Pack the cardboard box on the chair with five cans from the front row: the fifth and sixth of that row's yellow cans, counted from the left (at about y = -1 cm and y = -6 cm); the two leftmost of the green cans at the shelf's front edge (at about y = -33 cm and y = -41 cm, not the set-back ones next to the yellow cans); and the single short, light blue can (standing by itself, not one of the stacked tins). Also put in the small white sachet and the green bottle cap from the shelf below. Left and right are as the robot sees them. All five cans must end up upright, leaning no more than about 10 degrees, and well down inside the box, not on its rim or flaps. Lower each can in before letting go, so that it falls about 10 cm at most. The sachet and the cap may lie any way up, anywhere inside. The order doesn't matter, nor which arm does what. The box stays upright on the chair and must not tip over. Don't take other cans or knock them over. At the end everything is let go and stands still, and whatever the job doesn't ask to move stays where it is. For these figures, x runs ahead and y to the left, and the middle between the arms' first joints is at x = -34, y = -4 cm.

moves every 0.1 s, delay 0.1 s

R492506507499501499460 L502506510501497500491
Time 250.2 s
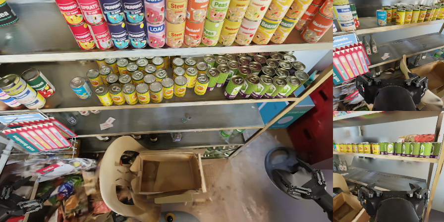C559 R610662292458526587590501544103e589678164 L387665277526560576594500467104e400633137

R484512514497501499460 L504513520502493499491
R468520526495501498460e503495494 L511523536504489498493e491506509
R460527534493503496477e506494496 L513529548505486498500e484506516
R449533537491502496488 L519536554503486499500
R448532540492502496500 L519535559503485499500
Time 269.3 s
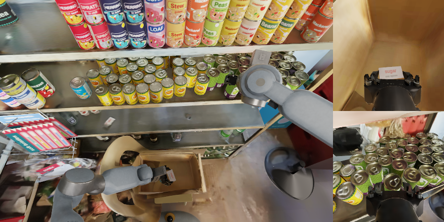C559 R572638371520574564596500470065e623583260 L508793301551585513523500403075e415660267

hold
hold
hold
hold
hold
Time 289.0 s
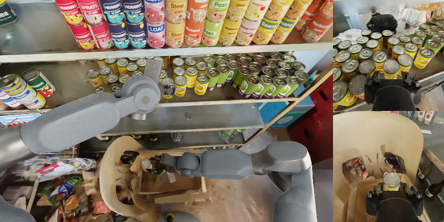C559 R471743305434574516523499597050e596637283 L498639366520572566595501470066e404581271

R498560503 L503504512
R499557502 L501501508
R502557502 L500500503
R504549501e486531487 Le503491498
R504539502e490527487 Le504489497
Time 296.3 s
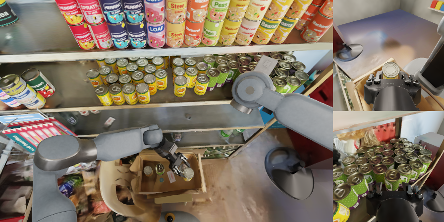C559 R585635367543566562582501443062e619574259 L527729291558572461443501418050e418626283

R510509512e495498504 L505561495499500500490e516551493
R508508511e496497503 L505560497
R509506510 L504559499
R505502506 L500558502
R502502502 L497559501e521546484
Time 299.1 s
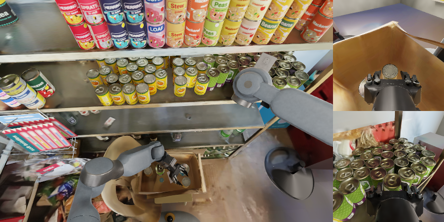C559 R589638371544566561581499442053e618574260 L527768291557572461444499417062e429656275

R496471487 L491433509
R494471475 L491429508
R489484455 L488428509
R487494442 L486429509e467476494
R473509447501489500490 L478433509500495499500e458481483
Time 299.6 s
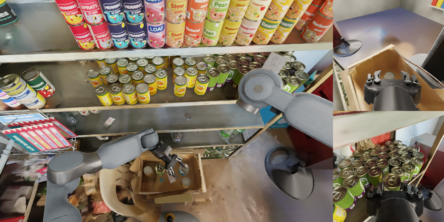C559 R587629354545566560580499440053e623574253 L519735296557572461444499417062e410642273

R461519458501479500490 L473436510500489498500
R455529471500473500490 L460445509500483499500
R453533482500470500490 L455449508501479498500
R454535485500470500490 L447457506500475498500e441487437
R455537483499471500490 L446461506500473497500e447490429
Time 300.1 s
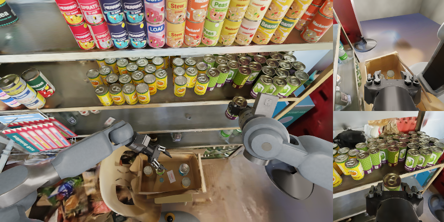C559 R565643342513565575599500483053e633583241 L497708303568571483476500403062e385631254

R455537482499470500490 L445464504500472497500
R456537481500470500490 L444465505500471498500
R457538479499471501490 L444464506501471498500
R457538478499471501490 L444465506501472498500
R459536479500472500490e505519496 L444465506501471498500
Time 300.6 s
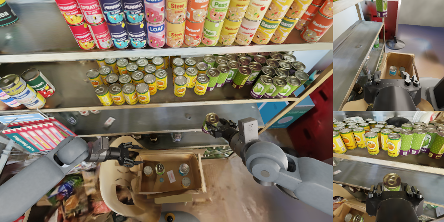C559 R541661332472565571593500538053e639594235 L466690308570568522529500404062e367620218

R460538478499472500490 L443465507501471499500
R461537478499472500490 L443466506501471499500
R462537479499472500490 L443465508502471499500
R461537478499471500490 L448468507502474499500
R462537478500471500490 L454471507502477499500e509471465
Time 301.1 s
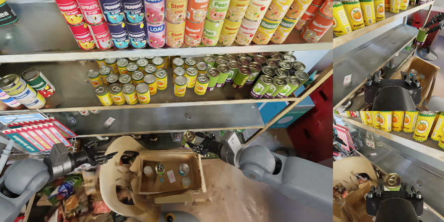C559 R519680319439565545560500580053e636598242 L436674313551565556574500433062e366607189

R462538477500471500490e482505541 L468479505501483500500e507474479
R462538476500471499490e478510545 L479489501500489501500
R462537476500472500490 L492496499500496500500
R461536475500471500490 L497498500
R462537474500471500490
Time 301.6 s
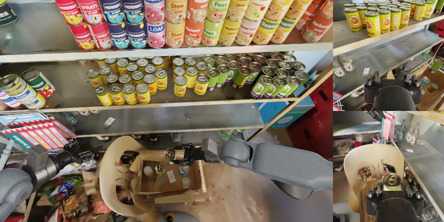C559 R499699304425565507510500600053e623602264 L426668314540565565585501447062e369600181

R461537474500471500490e456522547
R465534477500474500490e458526540
R467530481500478500490
R477521488501484500490
R484513493501489501490 Le501493501
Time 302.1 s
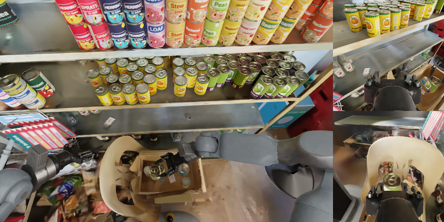C559 R482715290429566474466501594053e605609283 L426667314540564565585501447062e369600181

R493505500501495501490 Le501493501
R496501502 L499501499
R498498502
R498498501
R498498501
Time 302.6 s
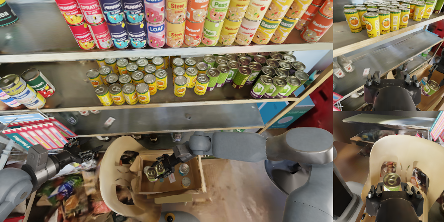C559 R481717290430566472462500593053e600611286 L426667314540565565585501447062e369598181

R498498501
R499498501
hold
hold
R498510500
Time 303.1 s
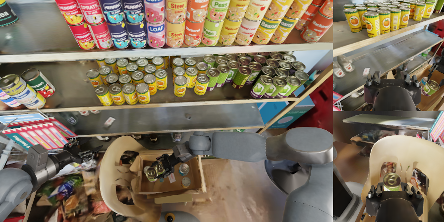C559 R481716290430565471462500593053e599613286 L426667314540564565585501447062e369598181

R497520499
R495537497
R494549497
R494558496e486546501
R495561497e487551496
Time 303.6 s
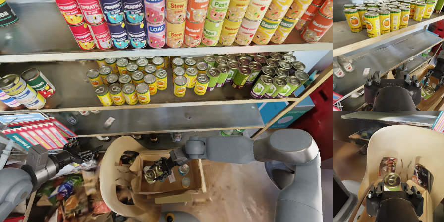C559 R477734289430565471461499592053e593624288 L426667314540564565585501447062e369598181

R495560498
R496559499
R499558501
R503558501e484545487
R503548502e488540485
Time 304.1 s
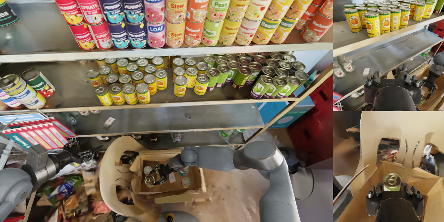C559 R475763288430565471461499592053e584644286 L426667314540564565585501447062e369598181

R502538502
R500525502
R501519501
R501510501
R501504499
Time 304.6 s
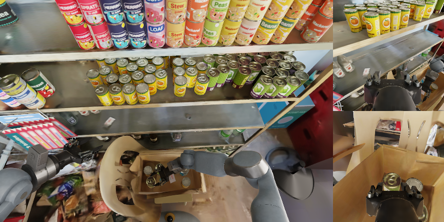C559 R476775289430565472462500593053e579655282 L426667314540564565585501447062e369598181

hold
hold
hold
R500500499500501500514
R500500499500501500514
R501500499500500499511
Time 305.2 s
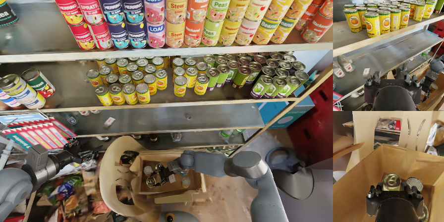C559 R475774288429565472463499593062e579656282 L426667314540564565585501447062e369598181

R502501500
hold
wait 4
R502489501
R503478502
R507458505
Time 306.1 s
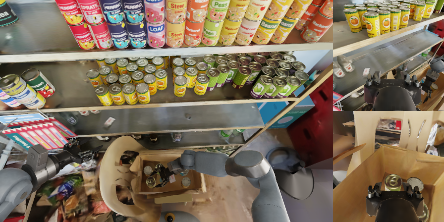C559 R477771289431566472463500593065e583652282 L426667314540564565585501447062e369598181

R509445504
R511434505e542468496
R511430503e543471490
R513429504
R514429505
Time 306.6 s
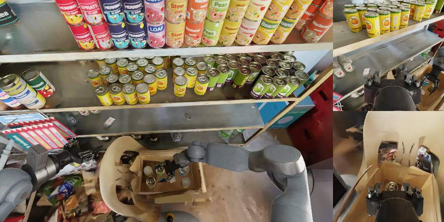C559 R485741292431566472463500593065e601636280 L426667314540564565585501447062e369598181

R524435507500502499500
R533441508501503498500e542471474
R547454509502506495500e546477464
R555465510503508493500
R560476510503509492500
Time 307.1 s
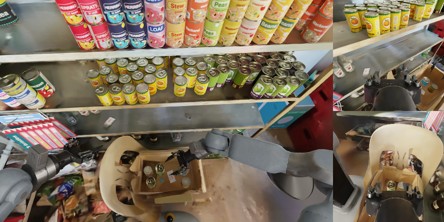C559 R503717297433571479470501595065e619622269 L426667314540564565585501447062e369598181

R562482511503509491500
R565486510502510490500e530491454
R565485512502510490500e527496454
R558487511501509492500
R551489509501508493500
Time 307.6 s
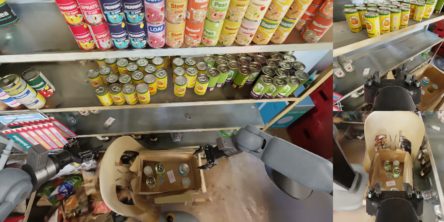C559 R539709304445583493489500599065e635614247 L426667314540564565585501447062e369598181

R537491508501506495500
R525493506501504496500
R511497503
R503498501
hold
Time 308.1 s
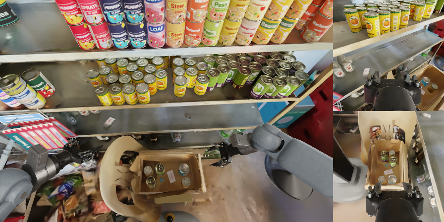C559 R550706306450587498495499600065e639612240 L426667314540564565585501447062e369598181

hold
hold
hold
hold
hold
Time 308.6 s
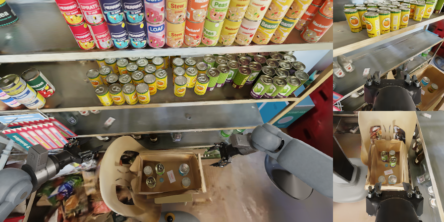C559 R550706306450587498495499600065e639612240 L426667314540564565585501447062e369598181

hold
hold
hold
hold
hold
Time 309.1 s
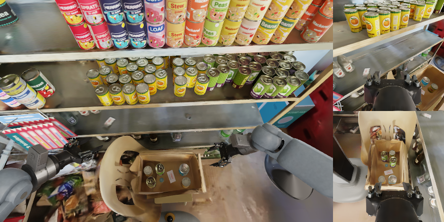C559 R550706306450587498495499600065e639612240 L426667314540564565585501447062e369598181

hold
hold
hold
hold
hold
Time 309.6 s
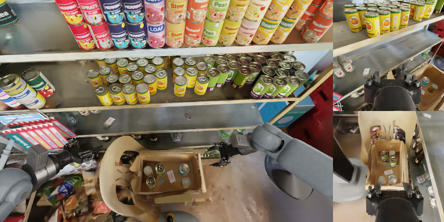C559 R550706306450587498495499600065e639612240 L426667314540564565585501447062e369598181

done
